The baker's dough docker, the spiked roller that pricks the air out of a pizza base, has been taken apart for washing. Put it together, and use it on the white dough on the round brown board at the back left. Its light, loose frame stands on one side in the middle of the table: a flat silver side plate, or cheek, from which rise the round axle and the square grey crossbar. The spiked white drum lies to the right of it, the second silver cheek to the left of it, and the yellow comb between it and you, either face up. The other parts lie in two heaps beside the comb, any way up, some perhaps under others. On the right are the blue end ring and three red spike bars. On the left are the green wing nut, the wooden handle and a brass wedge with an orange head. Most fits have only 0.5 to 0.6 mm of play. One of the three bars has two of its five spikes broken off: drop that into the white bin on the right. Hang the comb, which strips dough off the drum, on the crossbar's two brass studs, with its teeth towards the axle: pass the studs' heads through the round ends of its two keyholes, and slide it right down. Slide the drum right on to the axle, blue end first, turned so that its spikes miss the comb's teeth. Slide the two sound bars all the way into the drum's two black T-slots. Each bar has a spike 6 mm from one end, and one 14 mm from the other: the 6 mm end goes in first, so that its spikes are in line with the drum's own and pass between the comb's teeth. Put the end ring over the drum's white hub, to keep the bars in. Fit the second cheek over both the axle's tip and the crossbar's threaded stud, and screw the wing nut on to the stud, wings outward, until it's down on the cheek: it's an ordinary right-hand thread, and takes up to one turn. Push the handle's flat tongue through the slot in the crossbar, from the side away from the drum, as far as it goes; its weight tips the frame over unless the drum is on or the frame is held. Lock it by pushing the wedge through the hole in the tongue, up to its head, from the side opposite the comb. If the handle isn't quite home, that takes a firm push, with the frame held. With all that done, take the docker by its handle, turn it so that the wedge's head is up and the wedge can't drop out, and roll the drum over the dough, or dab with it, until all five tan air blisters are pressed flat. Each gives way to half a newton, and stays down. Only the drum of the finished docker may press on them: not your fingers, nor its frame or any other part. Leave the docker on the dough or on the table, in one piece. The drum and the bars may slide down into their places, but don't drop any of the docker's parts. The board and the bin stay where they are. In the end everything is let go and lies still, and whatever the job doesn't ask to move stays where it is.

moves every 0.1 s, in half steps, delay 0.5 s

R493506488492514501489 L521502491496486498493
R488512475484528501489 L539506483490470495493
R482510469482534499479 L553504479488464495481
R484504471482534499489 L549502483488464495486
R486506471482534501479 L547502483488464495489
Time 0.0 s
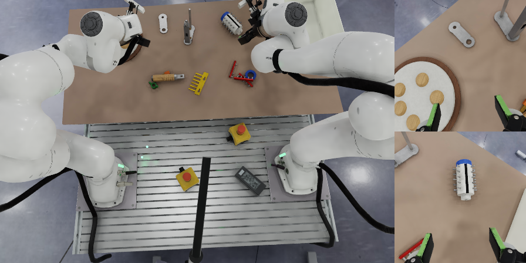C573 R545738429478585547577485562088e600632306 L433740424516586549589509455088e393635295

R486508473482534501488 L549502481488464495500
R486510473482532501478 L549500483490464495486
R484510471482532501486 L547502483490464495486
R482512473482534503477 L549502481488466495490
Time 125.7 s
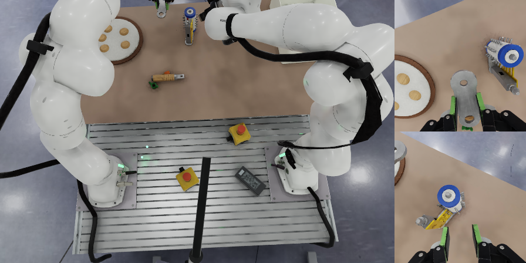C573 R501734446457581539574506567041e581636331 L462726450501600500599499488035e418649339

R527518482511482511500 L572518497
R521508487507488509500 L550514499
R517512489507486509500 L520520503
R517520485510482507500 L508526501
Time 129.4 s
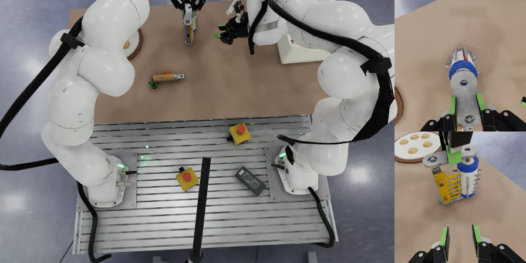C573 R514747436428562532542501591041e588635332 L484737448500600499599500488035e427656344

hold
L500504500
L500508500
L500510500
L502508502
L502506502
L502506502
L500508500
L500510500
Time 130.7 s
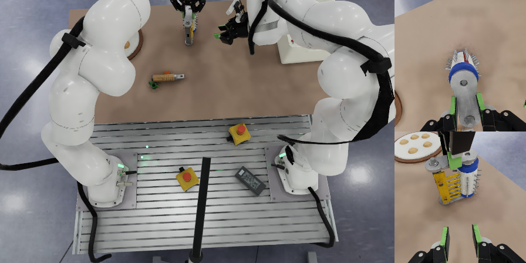C573 R514747436428562532542501591041e588635332 L484740448499600499599501488035e427656344

hold
hold
hold
hold
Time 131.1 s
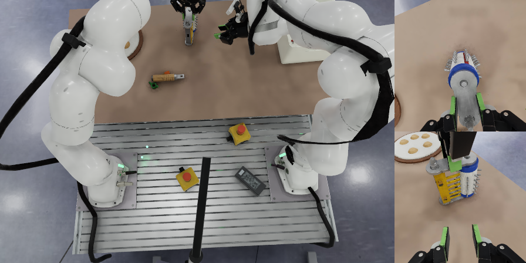C573 R514747436428562532542501591041e588635332 L484742448500600500599500488035e427656344

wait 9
L500502500500500500514
L500502502500500500513
L500502502500500500513
L502496500500500500507
L500490498
L500494498
hold
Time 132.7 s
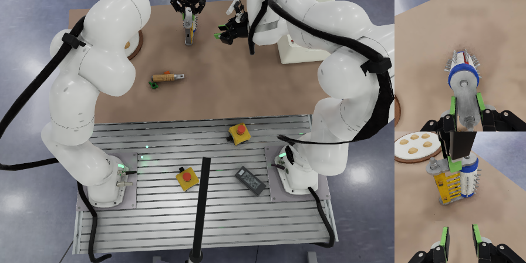C573 R514747436428562532542501591041e588635332 L484742448499600499599501488041e427657345

hold
hold
hold
hold
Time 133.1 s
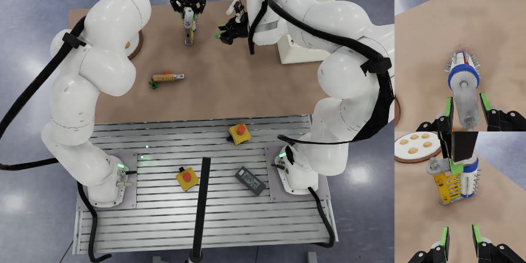C573 R514747436428562532542501591041e588635332 L484742448500600499599500488048e427656344

L493464491500506498492
L485430483500510496492
L466434464501522488494
L453472451499532484500
L449510447499534482500
L453508449501534482500
L455506449503536480500
L453510449501536480500
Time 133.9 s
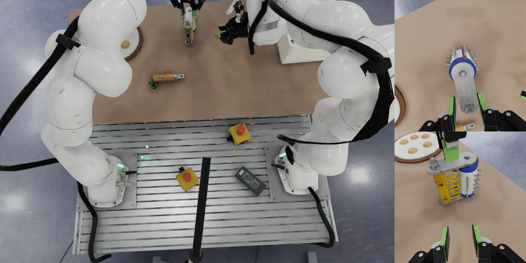C573 R514747436428562532542501591041e588635332 L482730445503600500598497479040e423652340

L451518449501534482500
L455518449501534482500
L457522447501534480500
L453522447501534480500
